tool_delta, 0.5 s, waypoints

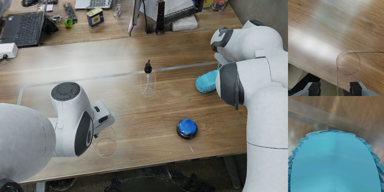R 388 842 718, -17 98 -8, 45 0 -89, 77. L -188 732 339, 0 100 2, 82 -1 57, 37. Camera 880, 0 82 58, 100 0 0

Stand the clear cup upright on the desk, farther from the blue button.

R501500500500500501501 L501503527501499500501
